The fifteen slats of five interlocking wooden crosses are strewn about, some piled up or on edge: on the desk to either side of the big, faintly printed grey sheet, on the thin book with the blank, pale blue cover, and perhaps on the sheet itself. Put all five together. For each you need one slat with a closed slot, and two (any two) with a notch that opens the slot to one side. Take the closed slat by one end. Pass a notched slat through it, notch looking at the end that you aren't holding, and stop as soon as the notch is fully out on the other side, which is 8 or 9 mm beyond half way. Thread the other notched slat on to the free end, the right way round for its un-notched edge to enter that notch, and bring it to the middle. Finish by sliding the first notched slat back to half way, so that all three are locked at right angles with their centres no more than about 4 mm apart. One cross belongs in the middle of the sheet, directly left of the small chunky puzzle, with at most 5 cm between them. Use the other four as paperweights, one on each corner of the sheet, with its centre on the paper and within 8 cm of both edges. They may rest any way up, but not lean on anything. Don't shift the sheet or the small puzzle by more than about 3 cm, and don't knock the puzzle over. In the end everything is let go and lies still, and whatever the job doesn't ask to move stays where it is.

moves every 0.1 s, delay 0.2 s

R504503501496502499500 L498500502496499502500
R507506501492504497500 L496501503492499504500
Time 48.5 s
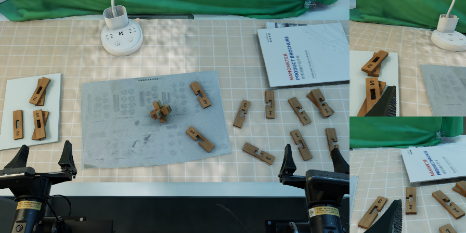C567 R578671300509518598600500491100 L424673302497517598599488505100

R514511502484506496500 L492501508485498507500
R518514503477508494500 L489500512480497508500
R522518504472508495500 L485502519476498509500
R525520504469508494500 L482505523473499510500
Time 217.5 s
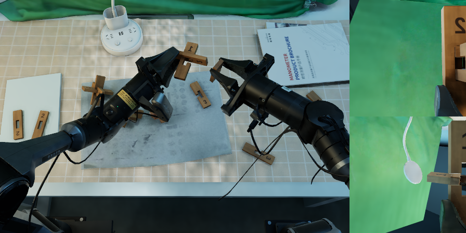C567 R520640335432529567436519426024 L500646346573484566518598505025

hold
hold
hold
R498499501500499500490
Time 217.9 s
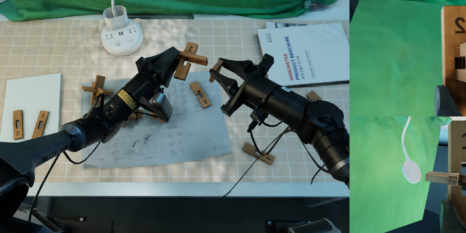C567 R519640334431529566436519425024 L500646346573484566518598505025

R495498502500498500490
R494498503500497500490
R493498504501496500490
R493499504500497500490
R493499504
R495498504
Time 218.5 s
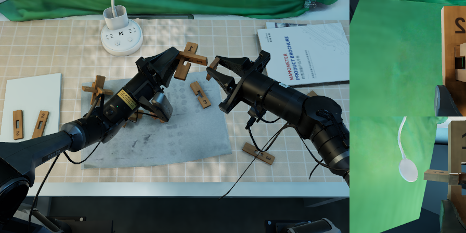C567 R517640336429528564438519423024 L500646346573484566518598505025

R495499504
R496499504
R496499505
R498499505
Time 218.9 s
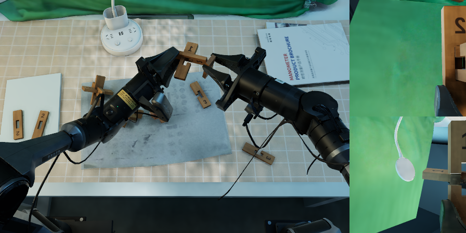C567 R515639337427528563440519422024 L500646346573484566518598505025

R499498506
R500497506
R501496506
R501494505 L502500499
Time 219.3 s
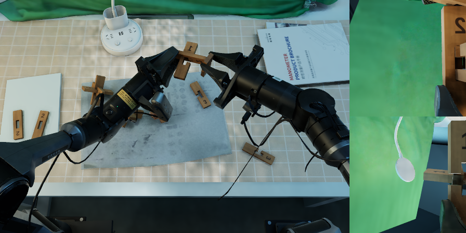C567 R514639338428528563440519422024 L500646347573483566518598505025

R502493504 L502500499
R501491502 L502500498
R501489501 L502501498
R501490501 L502501499
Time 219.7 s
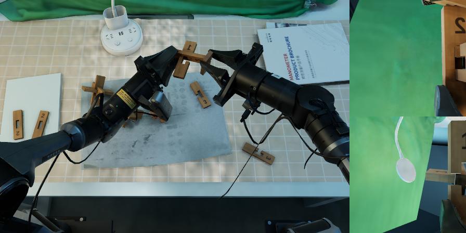C567 R514638339428529563440519422024 L499646347573483567519598504025

R501489501 L502501499
R501490500 L502502499
R501490500 L502502499
R501490501 L502502499
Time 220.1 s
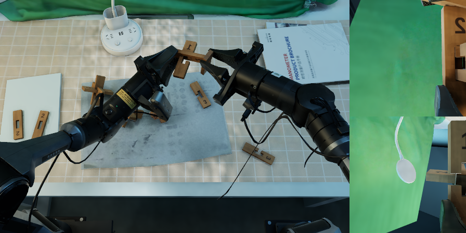C567 R514638339428530562440518422024 L499646347573482567519598505025

R501490501 L501502499
R501490500 L501502499
R501490500 L501502499
R500491500 L501502499
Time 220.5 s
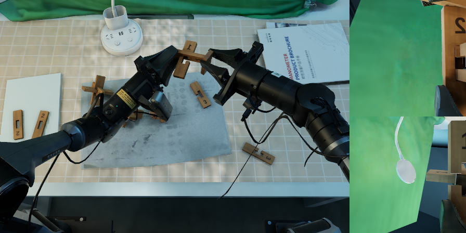C567 R514638339428531562440518422024 L499646347573482567519598505025

R501492501 L501502499
R501493500 L501502499
R501494500 L501503499
R500495500 L501503499
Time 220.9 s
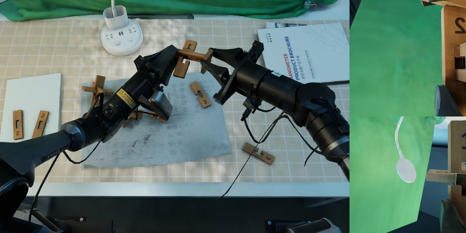C567 R514637339428530562440518422024 L499645347572482567520598505025

R500495500 L501504499
R501496500 L501504499
R501497500 L501505499
L501505500
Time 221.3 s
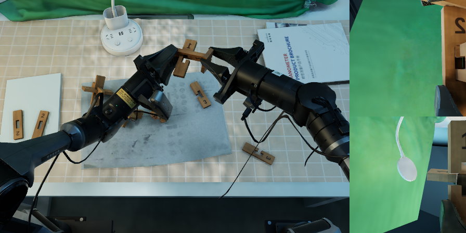C567 R514637339428530563440518422024 L499645347572482567520598505025

L501506500
L501506500
R499498500 L501506500
R499496500 L501506500
R500497500 L501506500
R500498500 L501506500
R499498500499497500490 L501507500
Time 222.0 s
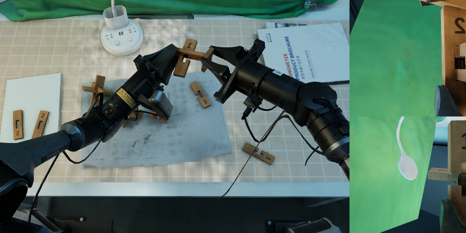C567 R515636339428529563440519423024 L499644347572481566521598505024

R499497501498492499490 L501507500
R497497501495487498490 L501507500
R496500502493485496490 L500510500498500503490
R495504502492485495490 L501512500498501503490
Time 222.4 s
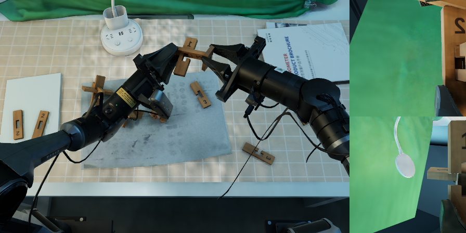C567 R514634339425531558445519419024 L499643347572479566522597507024

R494506502491486494490 L501512499498501503490
R494508503490487494490 L501512500498501504490
R493511502490488493490 L501513500498500504490
R493512501491490493490 L501511500498500503490
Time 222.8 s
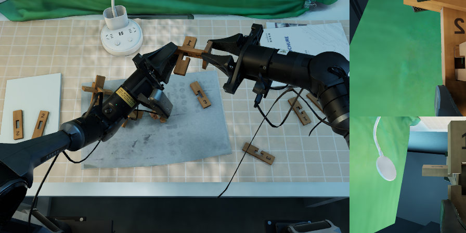C567 R514633339419539543460516410024 L499643347572479566522597506025

R493512501491492493490 L500509500
R492513501492494493490 L500508500
R492514502493496493490 L500508501
R493514502495498495490 L500507501
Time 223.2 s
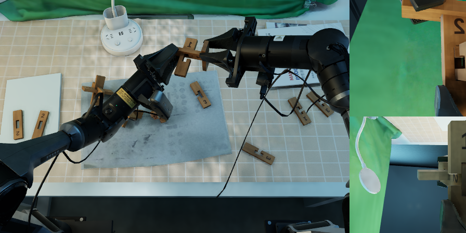C567 R513634339419549532471513405024 L500644346573480566521598506025

R493513503496499497490 L499505502
R492512503496500499490 L499503501
R491511504497500500490 L499501501
R490511505 L499500502
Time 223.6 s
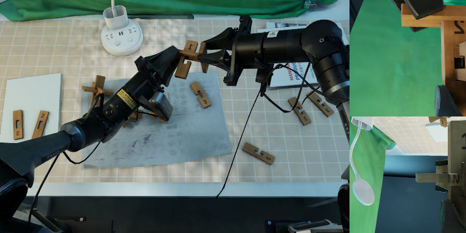C567 R512636340421554529473512404024 L500645346573482566520598505025

R490511506 L498499502
R491510505 L498498502
R490509505 L498498502
R489509506 L498497502
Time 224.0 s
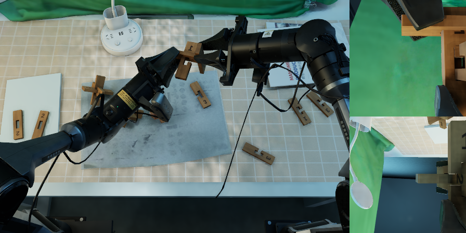C567 R510637340421554528473511404024 L500646346574483566519598504025

R488509506 L498497501
R487509506 L499497501
R487508506 L499497501
R487508506 L499497501
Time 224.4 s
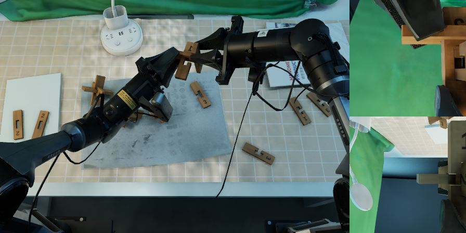C567 R508638341421554528473511404024 L500646346573484566518598504025

R487508505 L499497500
R487508505 L500497500
R487508505498501500490 L501497499
R486508504 L502497498
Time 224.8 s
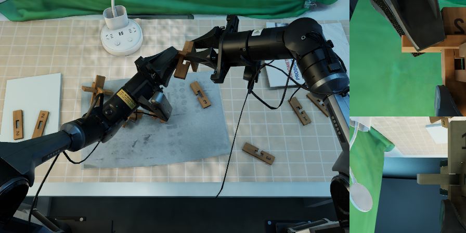C567 R506638342421554529473511404025 L499647347573484566518598504025

R486509504 L503497497
R487509503 L503497497
R491508503 L501497499
R493507503 L500497500
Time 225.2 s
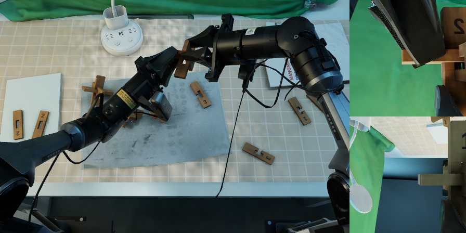C567 R504639343421555529473511404024 L499647347573484566518598504025

R495507502 L500497500
R495506502 L500497500
R495507502 L500497500
R495507502 L500497500
R495506502 L500497500
R496506502 L501497499
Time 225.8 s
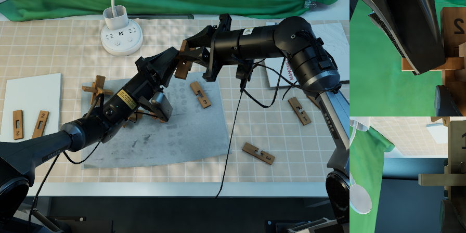C567 R503639344421555529473511404025 L500647346573484566518598504025

R497505501 L501497499
R498505500 L502496498
R498504499 L502496498
R498503499 L502495497
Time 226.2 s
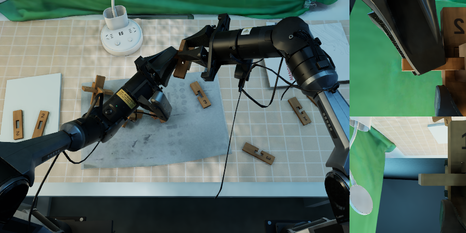C567 R502640344421555529472511405025 L499647347573485567518598504025

R499503499499500500540 L502495497
R499503499499500500540 L503495497
R500504499499500500540 L501495498
R505507500499500498540 L495490503503499497490
R506508501499500497533 L494489504503498497490
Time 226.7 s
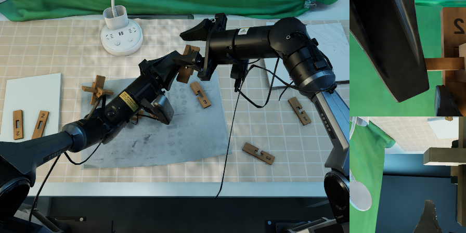C567 R500638344420552529472510405067 L501649345575487565515599502025

R505507500499500497518 L494490504502498497490
R504507500499500497505 L495491503502499497490
R504506499 L496493503
R503504499 L497494502
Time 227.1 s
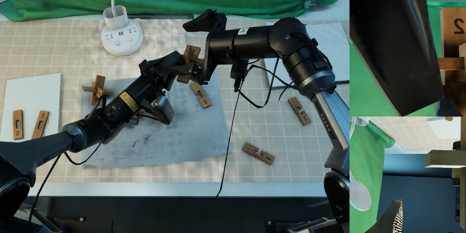C567 R500639344421553529472511405099 L501648345575486565516599503025

R502503500 L499496501
R501501497503501498500 L500497501
R501501495506502497500 L500498501
R501500492509503495500
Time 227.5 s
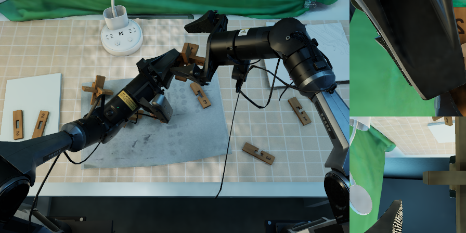C567 R501641344422555529472510405099 L500647346574484565518598504025

R500494494509502497500
R499494494512500497500
R498497495514499496500
R497498495514498496500
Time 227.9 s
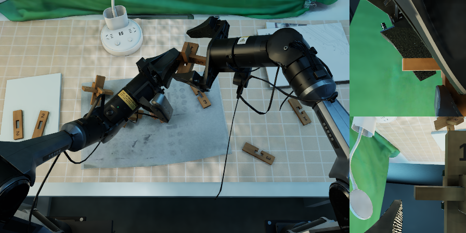C567 R502642342425557534470517406099 L500647346574483565518598504025

R498497497514498496500
R499497498515497496500
R500495501513498497500
R500494504510498498500
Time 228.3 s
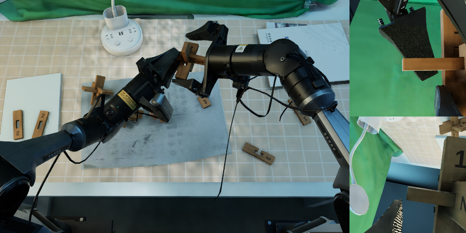C567 R502644341427556539473529408099 L500647346574483565518598504025

R500491506507499500500
R500491507505499501500
R499491506504500501500
R500491508503500501500
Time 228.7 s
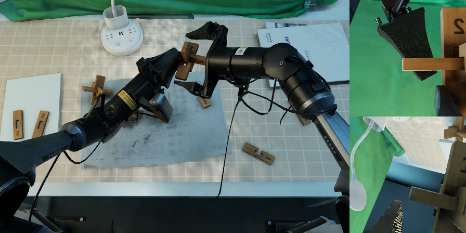C567 R503645342428556541476536410099 L500647346574483565518598504025

R501493510
R502494510
R502494511
R502493510
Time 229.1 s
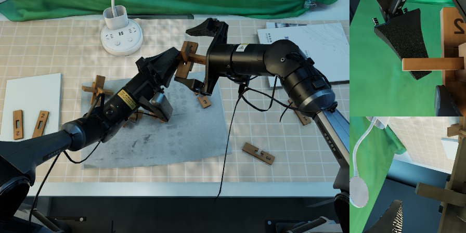C567 R503644343428555541476536410099 L500647346574483565518598504025

R501493508
R501493506
R500494505503501501500
R500494505503501501500
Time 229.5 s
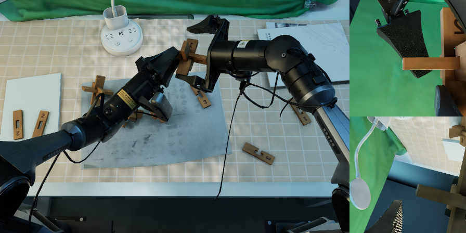C567 R503644345428556541476536410100 L500647346574483565518598505025

R500494505503501501500
R500494505503501501500
R500494505
R500495505
R501496504
R501498503
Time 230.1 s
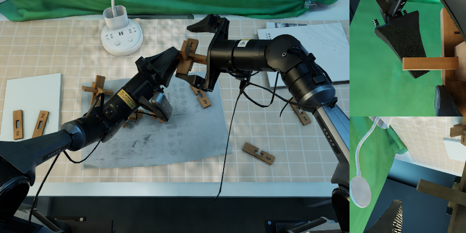C567 R503643345427555542476537410100 L500646346574483565518598505025

R501498503
R501498503
R501498502
R501499502
R501499502
R501499502
R501499502
R501499502
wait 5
R503497492
R505495483
R513490477
R520485472
R527482469 L498502500499499501490
